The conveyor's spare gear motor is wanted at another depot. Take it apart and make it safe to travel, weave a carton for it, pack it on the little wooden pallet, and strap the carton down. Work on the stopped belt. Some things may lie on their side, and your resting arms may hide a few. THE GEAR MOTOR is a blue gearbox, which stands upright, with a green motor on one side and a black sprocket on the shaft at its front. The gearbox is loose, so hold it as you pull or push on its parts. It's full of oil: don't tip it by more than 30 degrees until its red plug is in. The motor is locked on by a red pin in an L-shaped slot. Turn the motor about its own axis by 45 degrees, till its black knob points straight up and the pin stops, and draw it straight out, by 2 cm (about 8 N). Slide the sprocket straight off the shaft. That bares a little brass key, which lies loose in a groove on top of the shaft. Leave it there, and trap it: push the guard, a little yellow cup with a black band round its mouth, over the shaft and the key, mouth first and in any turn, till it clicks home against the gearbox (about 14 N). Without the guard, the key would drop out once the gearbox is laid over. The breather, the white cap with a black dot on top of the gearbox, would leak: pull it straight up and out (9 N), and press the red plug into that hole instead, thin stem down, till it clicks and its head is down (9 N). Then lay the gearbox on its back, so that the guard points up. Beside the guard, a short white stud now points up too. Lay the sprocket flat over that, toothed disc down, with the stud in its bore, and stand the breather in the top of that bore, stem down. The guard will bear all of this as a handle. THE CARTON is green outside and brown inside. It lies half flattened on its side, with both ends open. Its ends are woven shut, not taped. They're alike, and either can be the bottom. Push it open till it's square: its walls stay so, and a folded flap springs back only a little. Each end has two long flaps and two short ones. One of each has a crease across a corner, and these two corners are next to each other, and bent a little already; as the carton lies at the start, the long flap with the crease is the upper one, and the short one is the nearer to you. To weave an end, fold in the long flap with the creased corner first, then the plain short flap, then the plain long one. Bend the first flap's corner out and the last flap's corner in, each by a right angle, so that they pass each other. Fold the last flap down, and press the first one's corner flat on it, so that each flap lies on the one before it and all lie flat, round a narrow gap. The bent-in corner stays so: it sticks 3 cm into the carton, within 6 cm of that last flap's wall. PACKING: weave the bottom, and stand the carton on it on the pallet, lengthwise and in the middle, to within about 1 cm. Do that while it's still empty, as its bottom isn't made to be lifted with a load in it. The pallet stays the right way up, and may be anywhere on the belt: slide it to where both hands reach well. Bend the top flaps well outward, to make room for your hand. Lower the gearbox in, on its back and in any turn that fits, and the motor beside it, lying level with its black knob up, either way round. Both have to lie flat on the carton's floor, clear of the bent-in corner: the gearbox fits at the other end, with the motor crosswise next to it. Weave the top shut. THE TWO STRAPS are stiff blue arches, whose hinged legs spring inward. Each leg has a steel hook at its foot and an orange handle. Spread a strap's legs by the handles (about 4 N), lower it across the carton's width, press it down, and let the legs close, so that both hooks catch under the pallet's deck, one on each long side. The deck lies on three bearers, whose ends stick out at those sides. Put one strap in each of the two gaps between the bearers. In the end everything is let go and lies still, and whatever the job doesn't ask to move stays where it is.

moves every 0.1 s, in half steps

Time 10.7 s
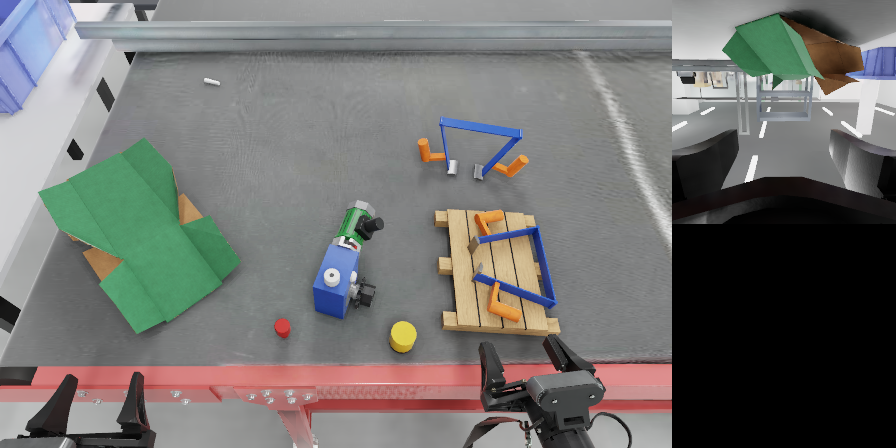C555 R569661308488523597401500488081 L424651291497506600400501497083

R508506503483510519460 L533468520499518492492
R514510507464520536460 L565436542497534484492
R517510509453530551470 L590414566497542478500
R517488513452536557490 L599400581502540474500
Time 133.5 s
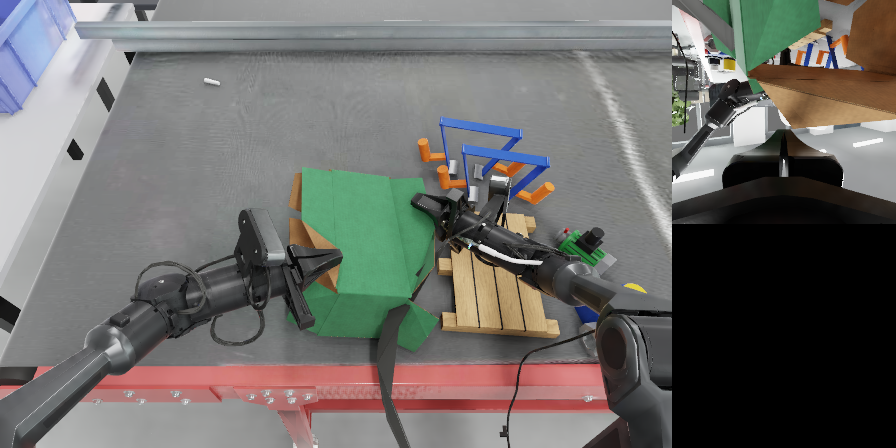C555 R535653367426517566476403498003 L502634328590517540459500591000

L483480513502488500500
L485484517502486500500
L485484517502486500500
L485484517502486500500
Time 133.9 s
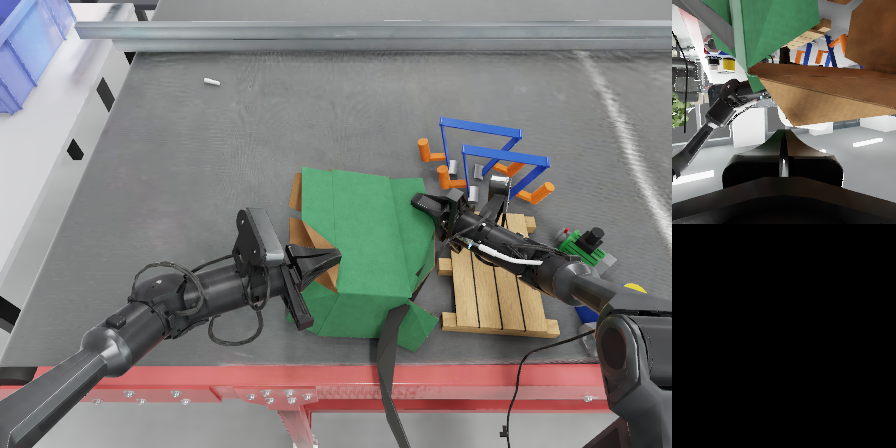C555 R535653367426517566476403498003 L502633328589518541458499591000

L487486515500488498500
L491490511498492498500
L495494508
L498496504
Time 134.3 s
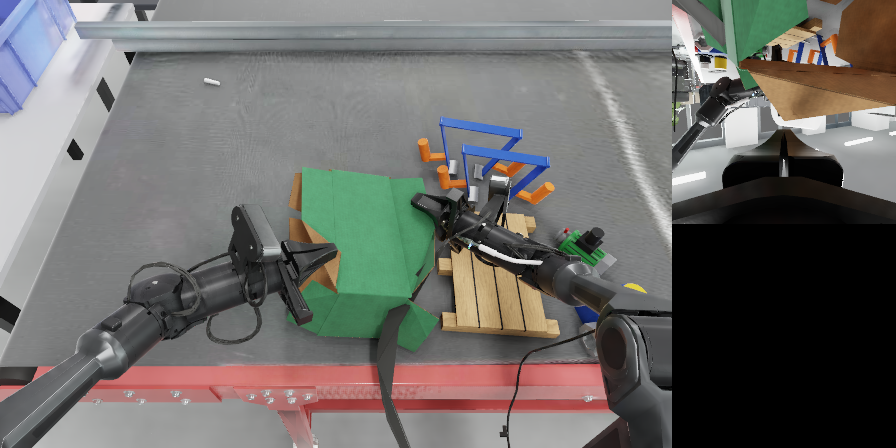C555 R535653367426517566476403498003 L500632329588518545455500589000

hold
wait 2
R500506496 L500496494
R501510492 L499496488
R501510486 L497496482
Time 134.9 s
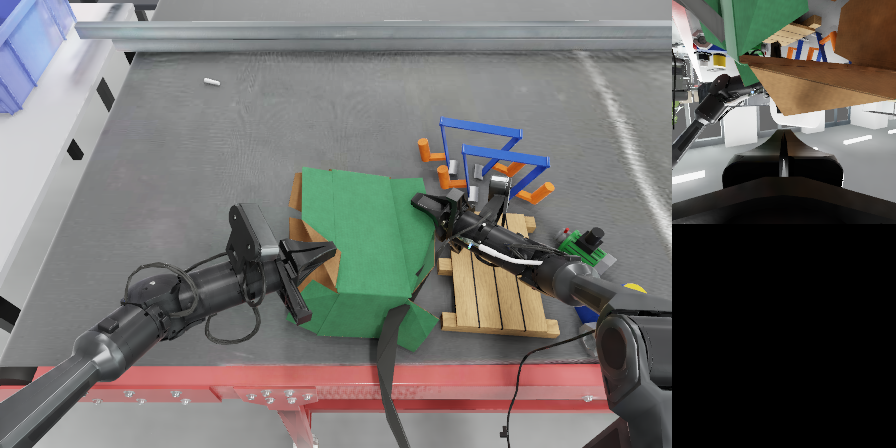C555 R535653367427517566476403498003 L500631329588517545454500589000

R501510480 L495500480
R499508478 L497506486
R499506478 L499508490
R499504484 L500510494
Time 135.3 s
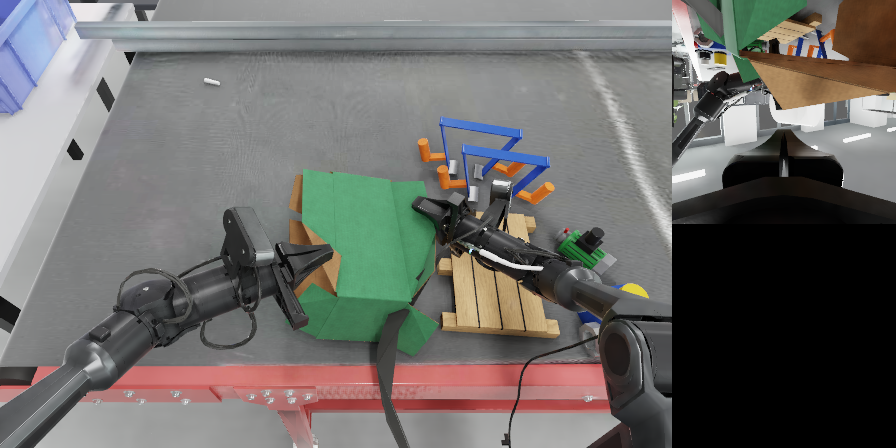C555 R535653365427517566476403498003 L499630327587516546454499589000

R499500490 L502510496
R499500492 L502510496
R501500492 L502512496
R501500492 L502510496
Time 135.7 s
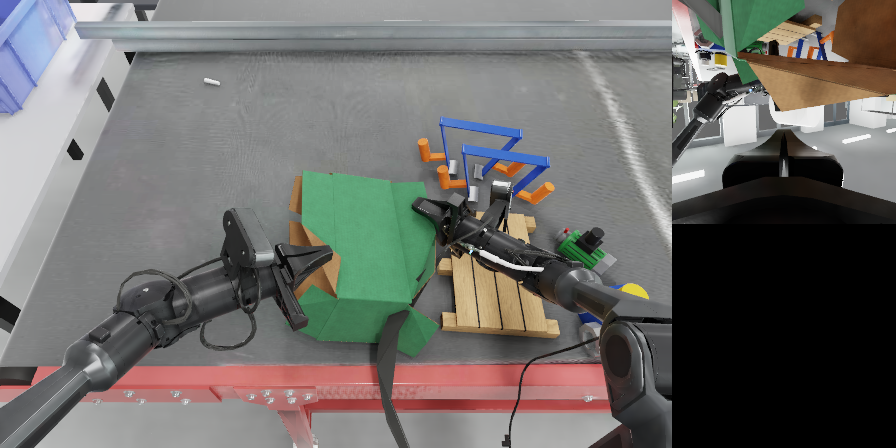C555 R535653365427517566476403498003 L499630327587517546454500589000

R500502494 L502506498
R500502494 L502504498
R500500494 L502504498
R500500494
R500502496
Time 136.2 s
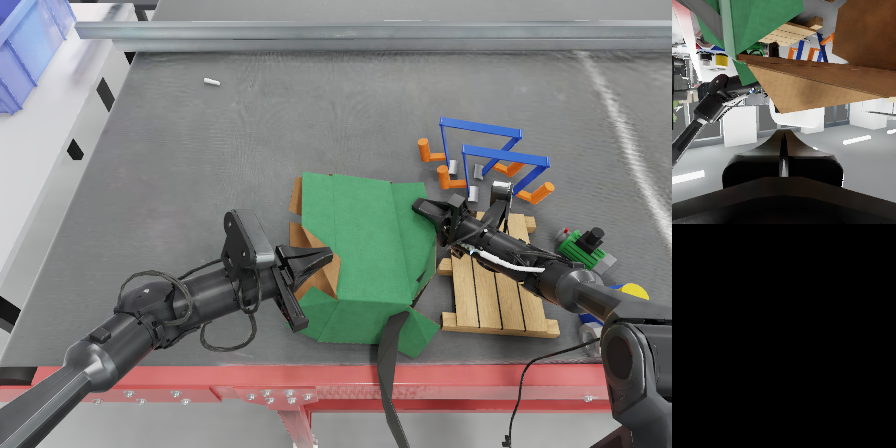C555 R535653364427517566476403498003 L499631327587517546454500589000

hold
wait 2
L490488525
L479476551502500500500
L479478581
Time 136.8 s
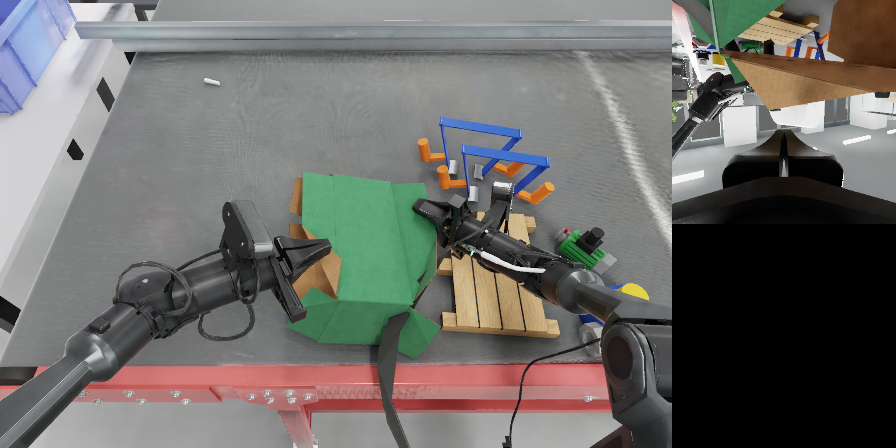C555 R535653364427517566476403498003 L498629331587517546454500589000

L482486597504502498500
L491496604
L497498604504504498500
L495492604504504498500
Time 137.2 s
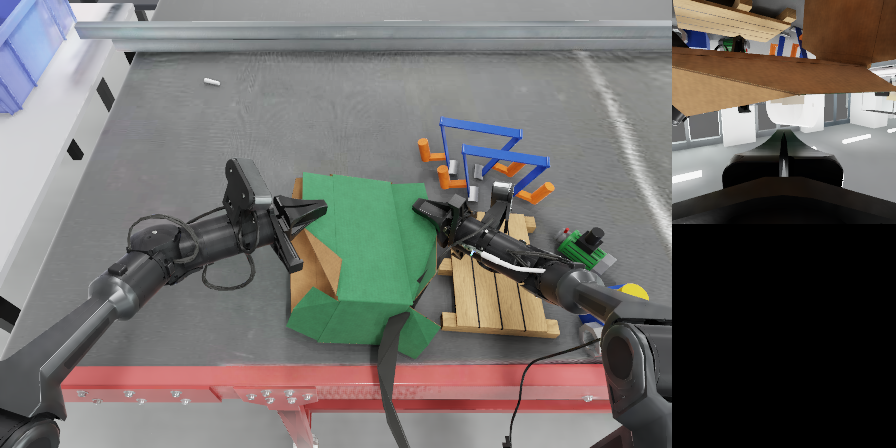C555 R535653364427517566476403498003 L497630349588516545455499589000

L491484602504502496500
L483494581504502496500
L476504563
L468526532
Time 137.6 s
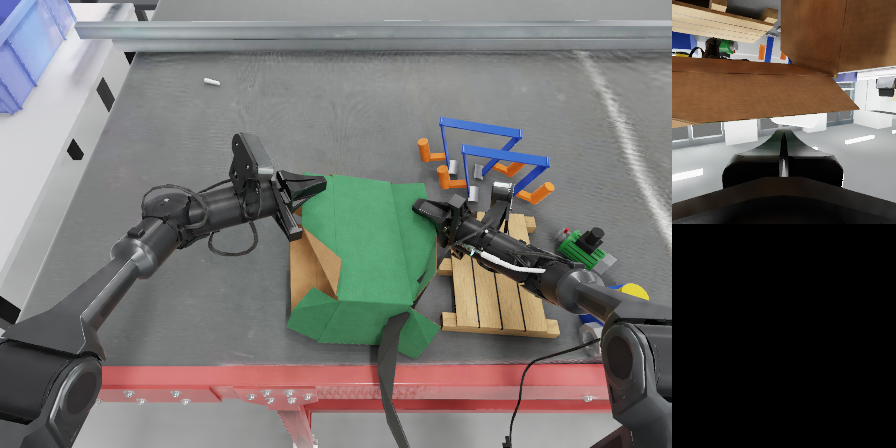C555 R535653364427517566476403498003 L496634361589516542457500590000

L465540512506500498500
L466546500508500499500
L470550498508500497500
L490554501506498496500
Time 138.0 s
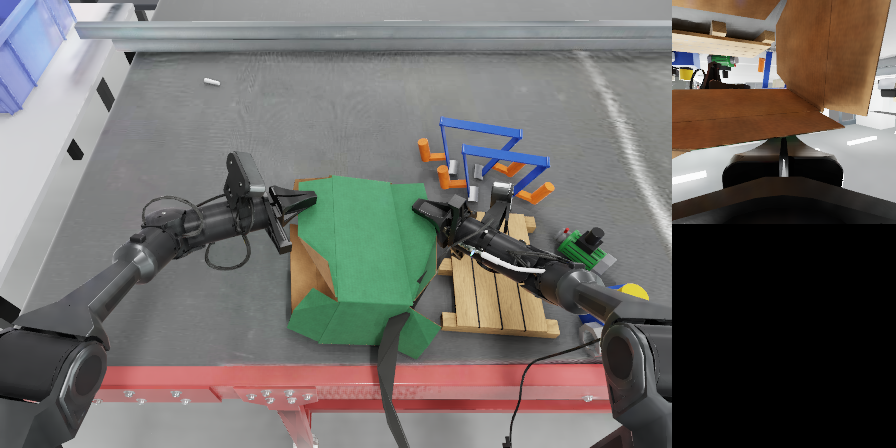C555 R535653364426517566476403498003 L492645362590516541458499591000

L508554503
L526540504
L544532503
L536518498
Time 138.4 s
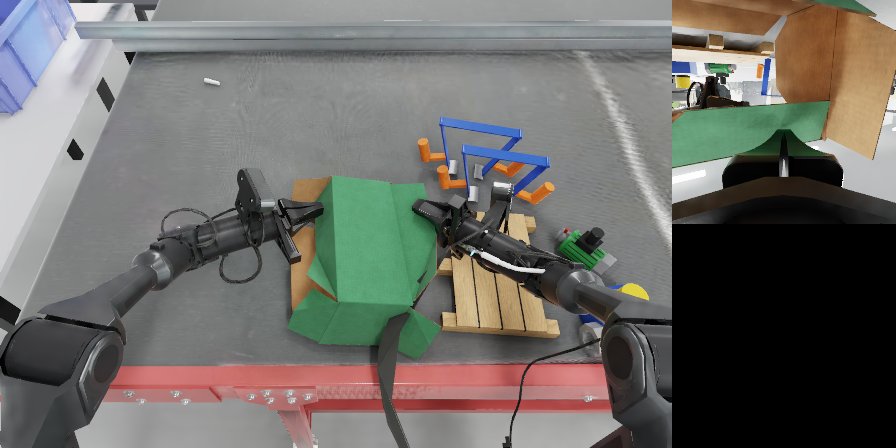C555 R535653364426517566476403498003 L495653363589514543457498590000

L524504496
L484486501
L453474507
L425468517502500502500
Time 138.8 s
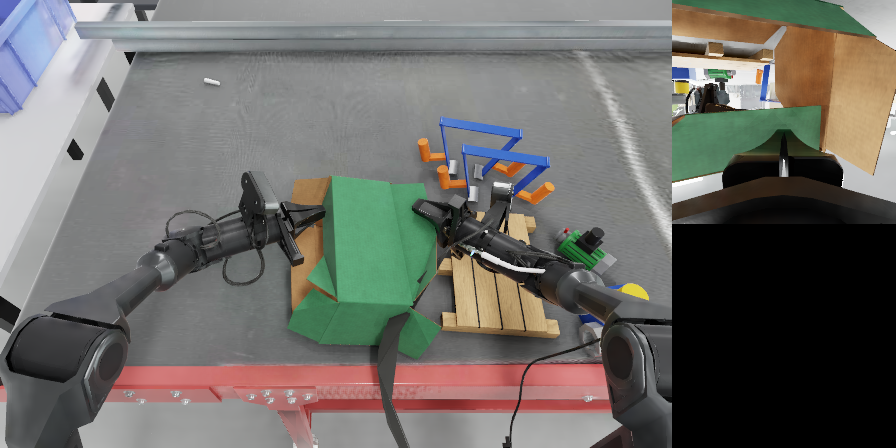C555 R535653364426517566476403498003 L493655363589516543456499590000

L408460524
L403456540504498500500
L405458550504498500500
L443470572504496500500
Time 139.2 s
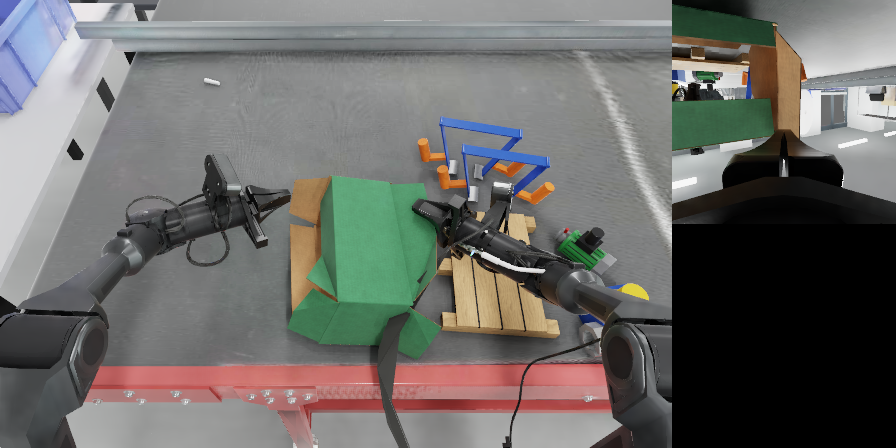C555 R535653364426517566476403498003 L478653372587518546454499589000

L482482589504496500500
L533488580504494500500
L562490566502492502500
L555480512504492502500
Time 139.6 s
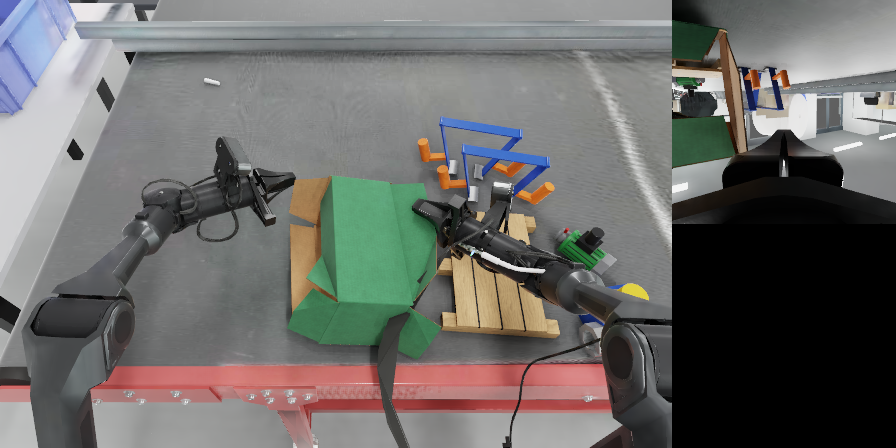C555 R535653364426517566476403498003 L482658384586520547452500588000

L534468464504494500500
L514464437506496498500
L505452430510496497500
L523452431512498497500
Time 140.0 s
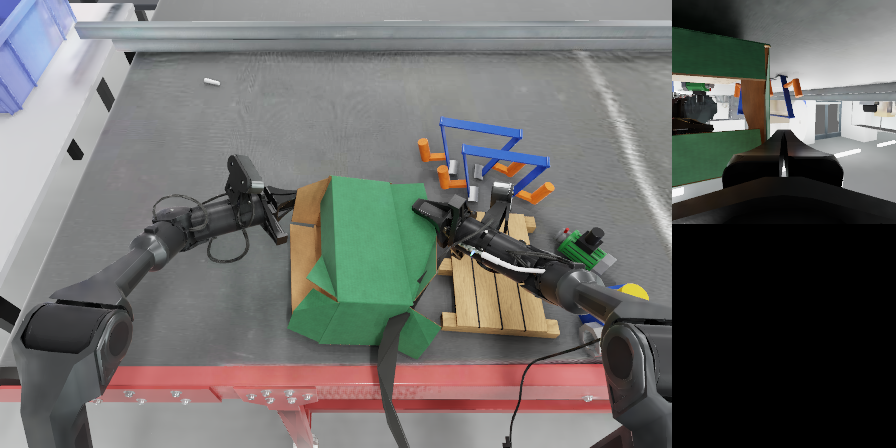C555 R535653364426517566476403498003 L486660374585523547451501587000

L539456432510498497500
L555460450510500497500
L565462462510502495500
L550460477510502495500
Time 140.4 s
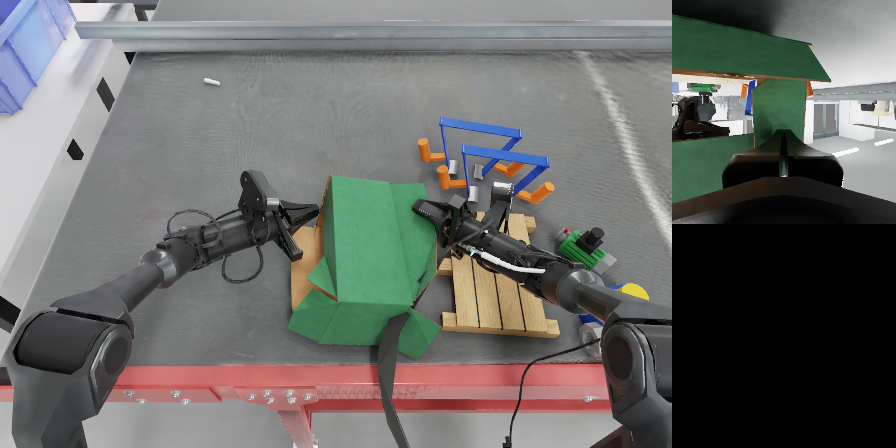C555 R535653364426517566476403498003 L493661368584523549450501586000

L533456486510504495500
L493454482508504497500
L462454473508506499500
L438466462506506498500
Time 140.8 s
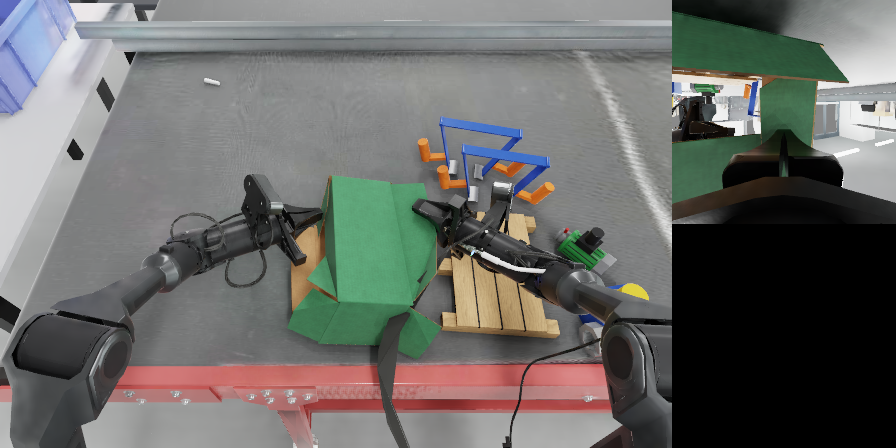C555 R535653364426517566476403498003 L493661366584523549450501586000

L423476455506506500500
L419494449506506502500
L422508441508506505500
L440530434508508505500
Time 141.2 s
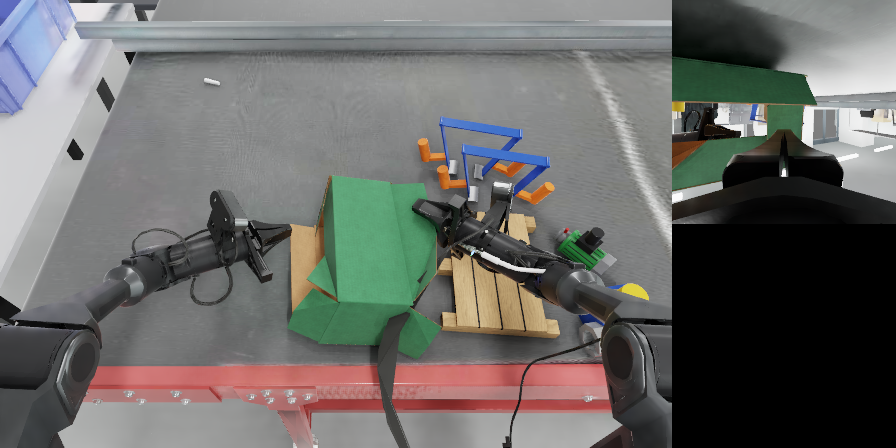C555 R535653364426517566476403498003 L480664359584526548450502587000

L456546431506508502500
L489556429506510502500
L513560429504508502500
L538538440504506500500
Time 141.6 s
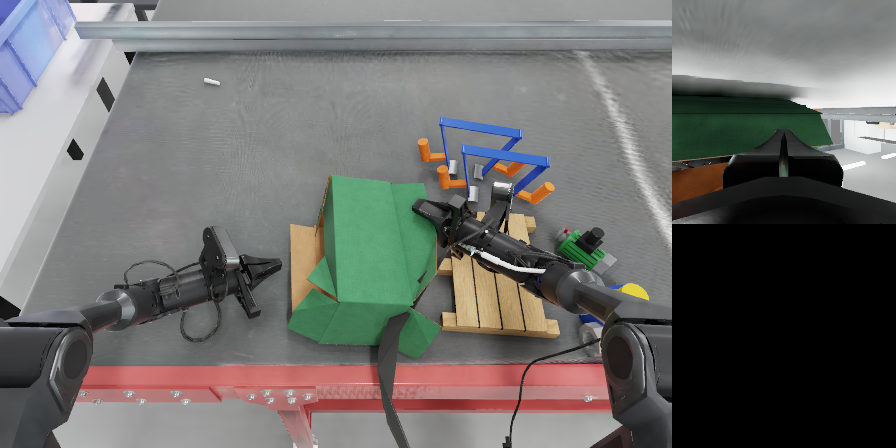C555 R535653364426517566476403498003 L475676348584530545452501588000

L558518446502508500500
L558472470504506498500
L549440487504504498500
L550426499506502496500
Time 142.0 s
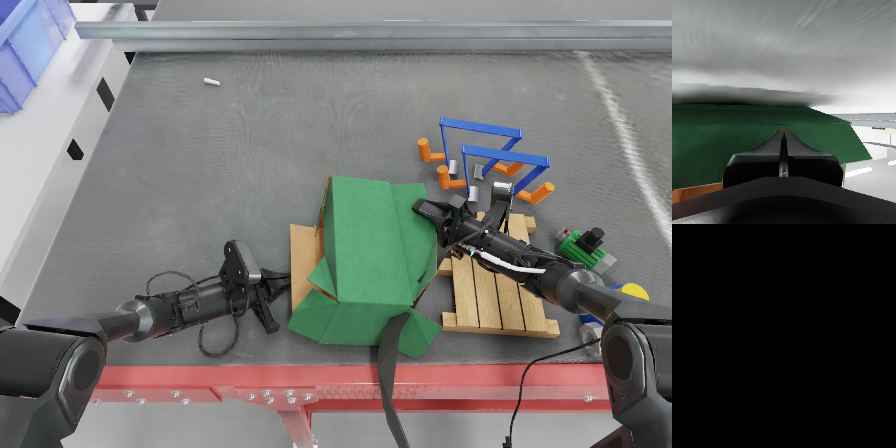C555 R535653364426517566476403498003 L484678343584533544453501589000

L558426506504502494500
L570438507507504492500
L578446507509506491500
L562454500509506491500
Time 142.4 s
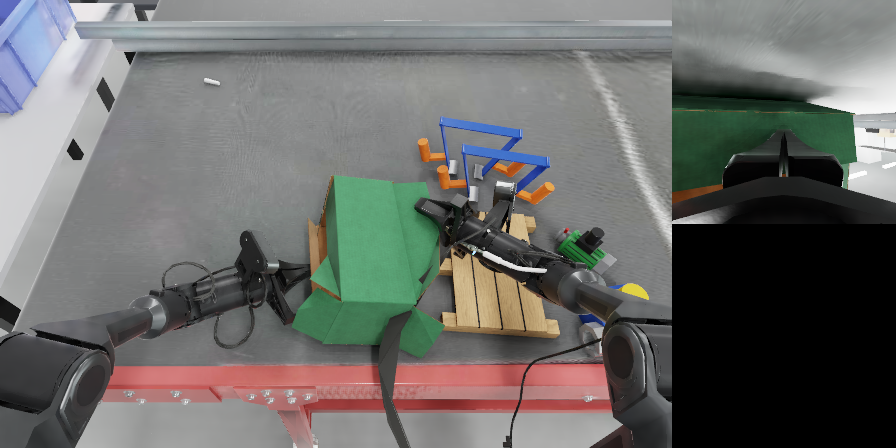C555 R536653364427516566476403497003 L490675345581536546451500587000

R494500496 L551460493507508488500
R494500496 L507460492507508490500
R494500498 L479452491507510490500
R494500498 L481452491507510490500
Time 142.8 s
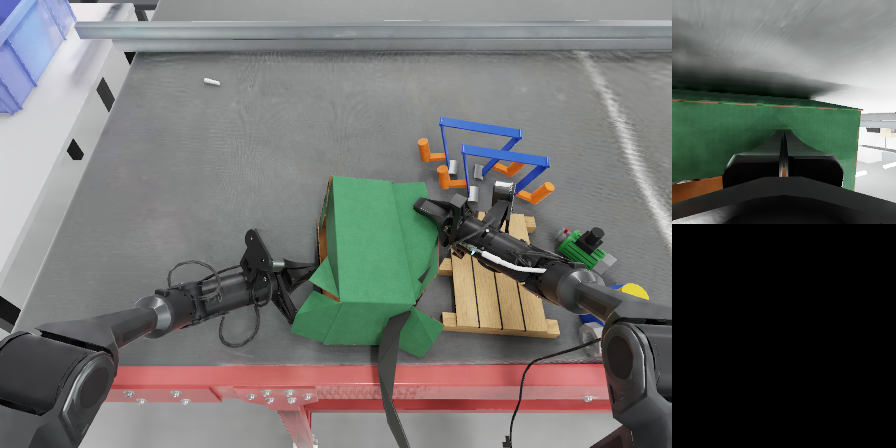C555 R535653364427516566476403497003 L491674345582535545451501587000

L489456489509508493500
L499464492508506495500
L505468490506508494500
L505470490506508494500
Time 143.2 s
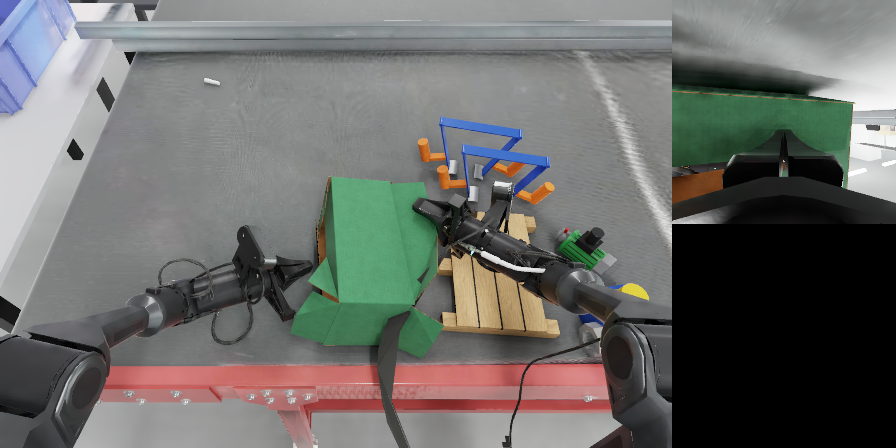C555 R535653364427516566476403497003 L489673345583534545452501588000

L505470490506506494500
L505474492506504494500
L500484496
L500494498
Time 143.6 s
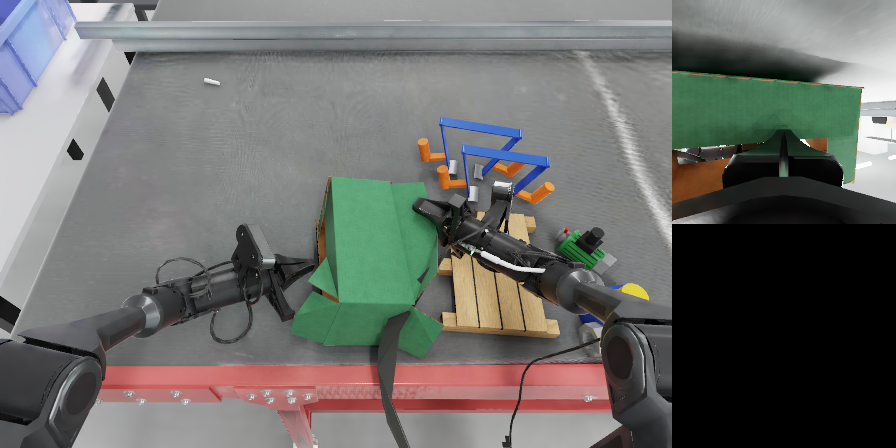C555 R535653364427516566476403497003 L490669344585530544454500589000

hold
hold
hold
L488506473500498502500
L476508444498494502500
